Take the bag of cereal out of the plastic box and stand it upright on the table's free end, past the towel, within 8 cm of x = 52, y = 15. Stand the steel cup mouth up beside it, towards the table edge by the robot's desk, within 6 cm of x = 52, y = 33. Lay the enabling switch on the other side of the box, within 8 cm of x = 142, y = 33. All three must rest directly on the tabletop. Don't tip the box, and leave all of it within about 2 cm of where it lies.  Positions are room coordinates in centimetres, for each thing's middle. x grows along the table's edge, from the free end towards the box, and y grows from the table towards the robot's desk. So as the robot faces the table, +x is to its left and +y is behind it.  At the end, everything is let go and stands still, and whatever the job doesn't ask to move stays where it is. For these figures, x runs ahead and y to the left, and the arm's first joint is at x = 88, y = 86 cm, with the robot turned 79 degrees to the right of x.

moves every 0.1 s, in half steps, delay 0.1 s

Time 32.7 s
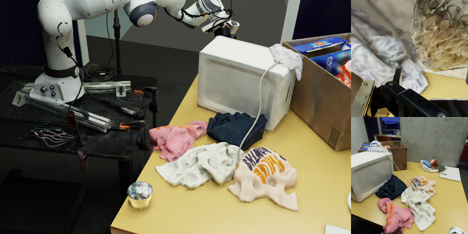C535 R568679624520552417419556516089e461609614

hold
hold
hold
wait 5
R490510488500512490500
R482520476502524482500
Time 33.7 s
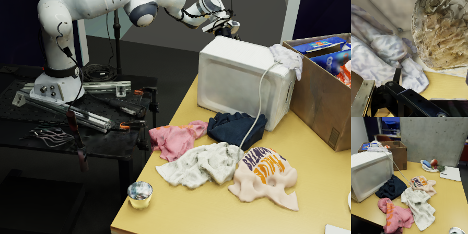C535 R569679624521553418419557516089e461609614

R475530464504534474500
R469536455504540472500
R463532447500542476500
R461526443498542482500
R469516445498534488500
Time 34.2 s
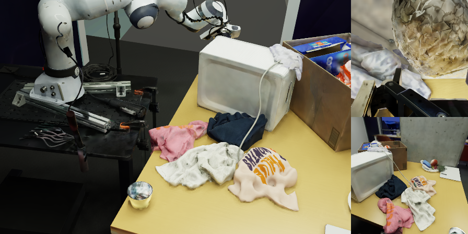C535 R566684618514554417432566532089e462610612

R479506450498526494500e506512488
R495500456498516496500
R505496460498510498500
R515496464498504500500
R523496468498500500500
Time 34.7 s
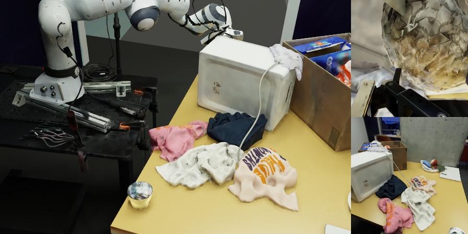C535 R564687609505553416440569540089e464611609

R534496473498492500500
R544496473496488502500
R546488489494476510500
R548480505492466518500e498508506
R542470521490460526500
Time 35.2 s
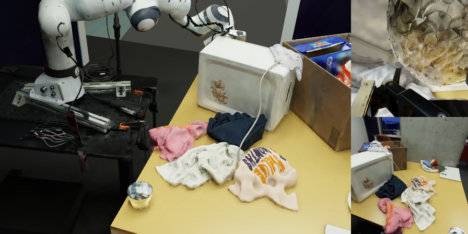C535 R569687607509555417438568538089e464611608

R535462535489458532500
R523450542485458536500
R515440544483460538500
R509434542481462540500
R505432538479464540500
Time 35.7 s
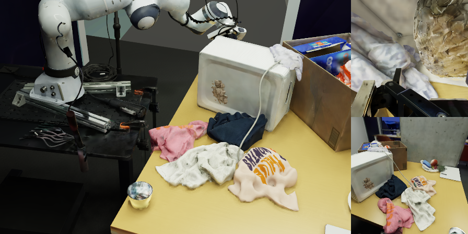C535 R573683612517554418421557521089e464610609

R500428526479466542500
R494424516477470544500e490478518
R490420500477474548500
R486416490475478550500
R480416480477484552500
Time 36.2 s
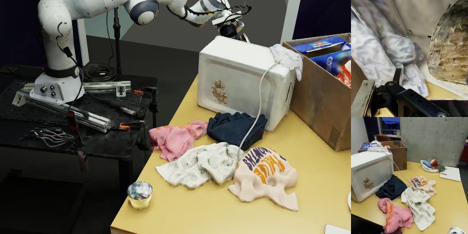C535 R574672617521552417406534497089e462606612

R478416474477486552500
R482438482483492538500
R486460490490496524500e494512516
R488478498492500514500
R488486502494500510500
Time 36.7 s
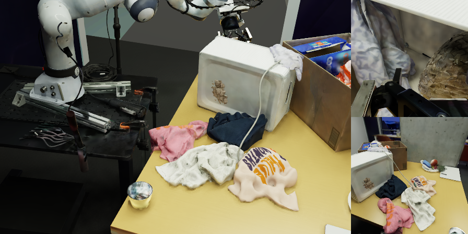C535 R573662614517548414401512488089e462604612

R488488504496502508500e494516514
R490492504496502506500
R492494502
R496498502
hold
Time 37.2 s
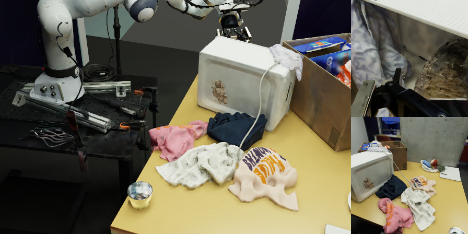C535 R571660614515547413401508487089e461605614

hold
R502500496
R502498496
hold
hold
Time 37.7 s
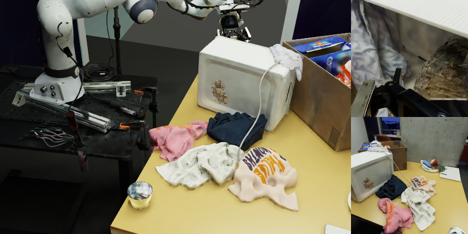C535 R571660614514547413401508488089e461607614

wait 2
R496512488508506498500
R492524478514514498500
R489532466518520496500e512496474
R487538462522526494500
R483532462518526494500
R477524464512526494500
R475518468508524494500
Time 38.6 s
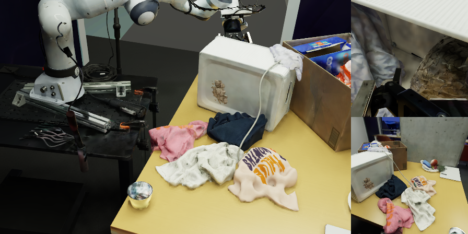C535 R570665607505554416400508499089e463607610

R472514472506524494500
R474512474504522496500
R478508476502520496500
R484508484502514496500
R486508488500512496500e502498496
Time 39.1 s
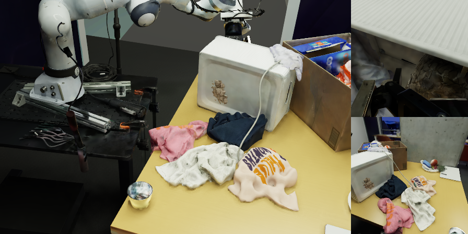C535 R566666600496555416401508510089e464607608

R488508490498510496500
R490502486494508496500
R492496486488504494500
R492494486482502496500
R492496488482502496500e498510508
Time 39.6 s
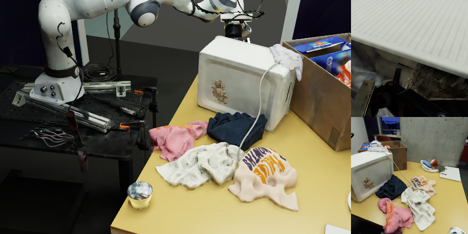C535 R565666597492553416401508514089e464607607

R496498492486500496500
R500498496490500496500
R502498498492500494500
R502498496492500494500
R502498496494500494500
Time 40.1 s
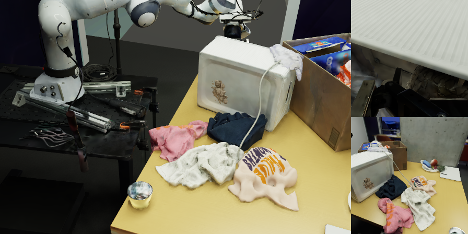C535 R564666596492549413401508514089e464608608

R500498498494500496500
Re500502500
R500500498498500498460
R500502500500500498460
R500504500502500500460
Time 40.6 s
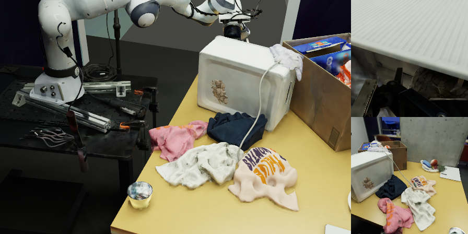C535 R564665596493546411401511513081e464608608

R502508498504500500460
R502510496504500500460
R502512496504500500460
R502514498504500500460
R502516498504500500461
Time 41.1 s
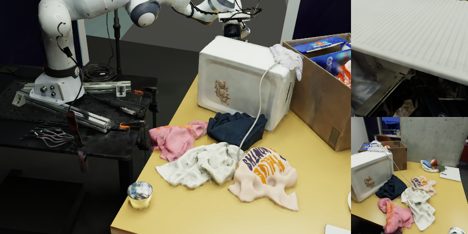C535 R564664596493546411402511514035e464608608

R502516500504500500470
R502516502504498500479
R502516502504498500486
R504516502504498500486e500504500
R504516502504498500487e500508502
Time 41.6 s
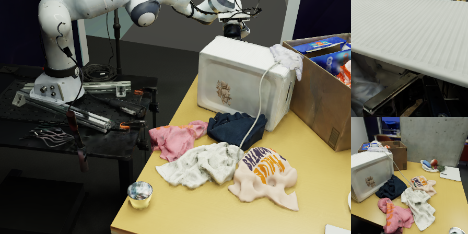C535 R563664595493546411402511514014e464607608

R504516502
R506516502e500508502
R506516502e500508502
R506516502
R506516502
R506516502
R506516502
R506516502
R506516502
R506516502
R506516502
R506516502
R506516502
R506516502
R506516502
R506516502
R506516502
R514514514504490502490
R522512528504480506490
R529512541504470508490
R535510549504462510490
R539510551504456510490
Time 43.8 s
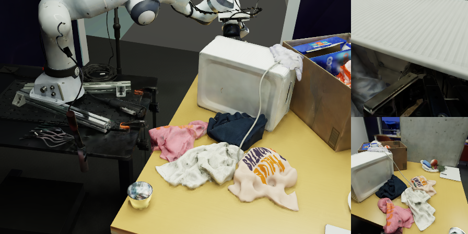C535 R564664597495545411401510511013e464606608

R539508549504454510490
R529504537504464510490
R525502530504466510490
R526500526504466510490
R526500526504466510490
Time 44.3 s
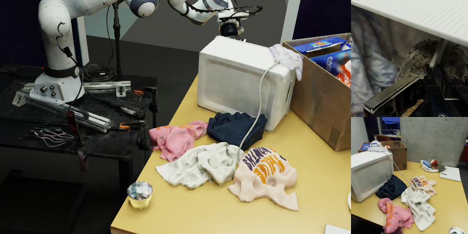C535 R569665604512545411401507490011e464597607

R522500522504474508490
R520498522504476508490
R522498524502474508490
R526498528502472508490
R525498530502472508490
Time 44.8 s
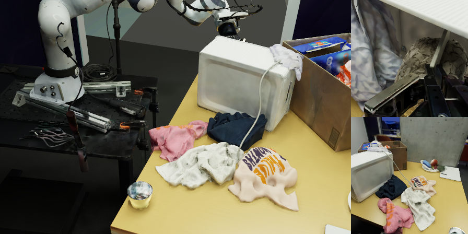C535 R570665606521545413402504479010e463592604

R522498524504476506490
R518496518504482506490
R516496514504486504490
R516496512504488504490
R516496512504490504490
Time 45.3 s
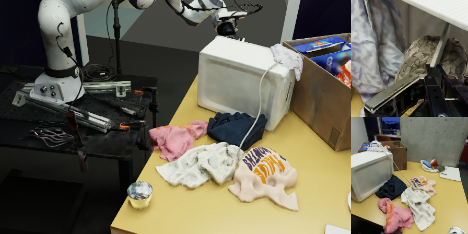C535 R571666608526545415404503472010e463589603

R516496512504490504490
R514496512504492502490
R510496508
R508496508
R506496506
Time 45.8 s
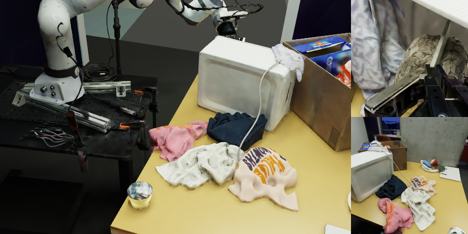C535 R573666609529547416405501468010e463588603

R506496504
R504496502
R504496502
R502496500
R502496500
R502496500
R502496500
R502496500
R502496500
R502496500
R502496500
R502496500498502500540
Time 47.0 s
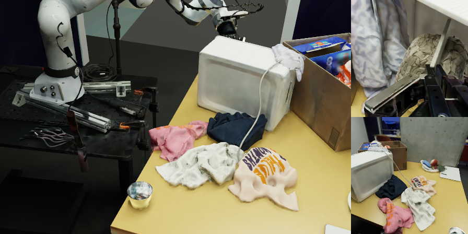C535 R573666610530547417406501467010e462587603

R502496500498502500540
R500496498498502500540
R494498494496502502532
R490504492496502502523
R488504492496502504514
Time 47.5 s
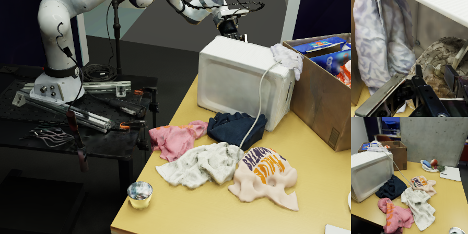C535 R575665611531548418406504467042e462587603

R488504492496502504506
R488504492496502504500
R490504494
R492502496
R494500498
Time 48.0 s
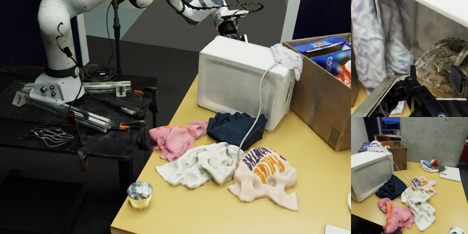C535 R574665610530548417406502467052e463588603

hold
hold
hold
R494498498494508498500
R490498496486514498500
R488498498482518496500
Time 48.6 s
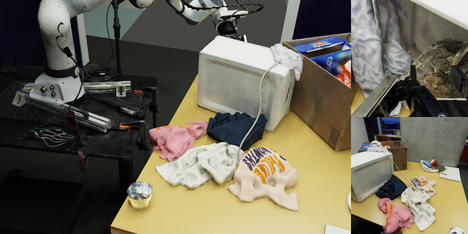C535 R573665609528546416405501469052e462589604

R490504502480520494500
R494506502480522494500
R496508500480522494500
R502508498486518496500
R508510498494512496500
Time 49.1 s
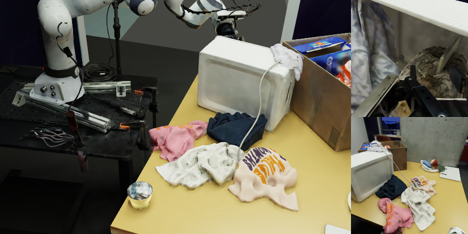C535 R569663608519533407402499479052e462599611

R510508496498508498500
R510504494
R510500494e500526504
R508500496e500518502
R506500498e500510500
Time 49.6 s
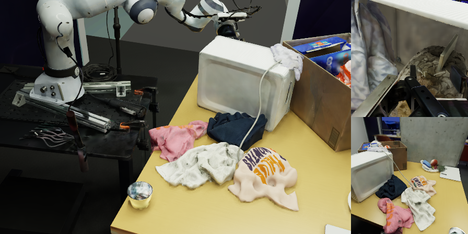C535 R569665608516531406401499483052e461609615

R504500498e500502500
R504498500e502494498
Re502488496
Re502484494
Re504482494
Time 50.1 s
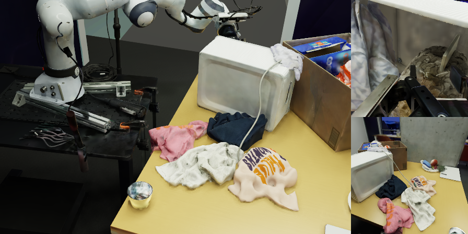C535 R570665608516530406401500484052e461612615

Re504480492
Re504480492
Re504480492
Re504480492
R492502476498504500500e506486488
R489504454496510500500e508492484
R483506442496516498500
R481506440496518498500
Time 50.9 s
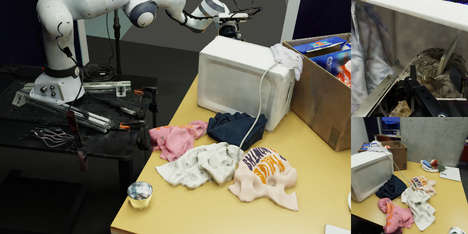C535 R569664605513529405401499486052e461612615

R485508458498514496500
R483510468500512496500
R480510476502512494500
R478508478502512494500
R482508482502510494500
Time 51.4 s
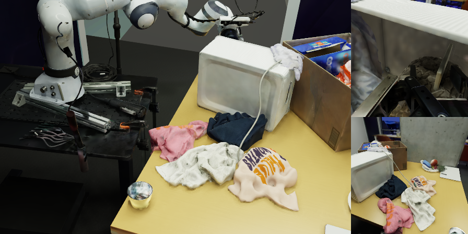C535 R567665598506527404400498493052e462613612

R484506482502510496500
R484506482502510496500
R484506482502510496500
R484508482502510494500
R484508482502510494500
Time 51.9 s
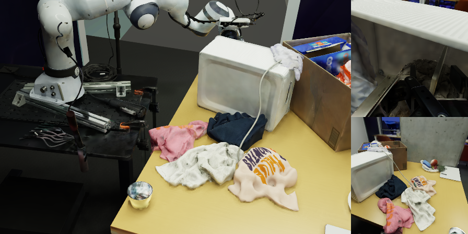C535 R565665595501527404400497498052e463613611

R488508486502508494500
R490506492502506494500
R492506496502504494500
R494506498502504494500
R494506498502504494500
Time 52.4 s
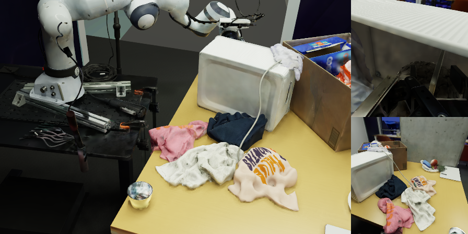C535 R564665593499527404400498501052e463613611

R494506498502504494500
R494504498
R496502498
R498502498
hold
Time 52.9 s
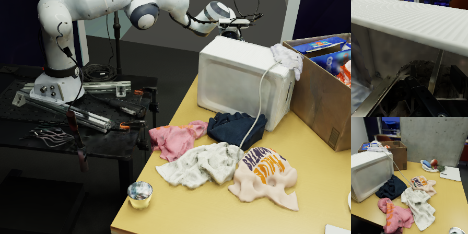C535 R563666593498528404400500503052e463613611

hold
hold
hold
hold
hold
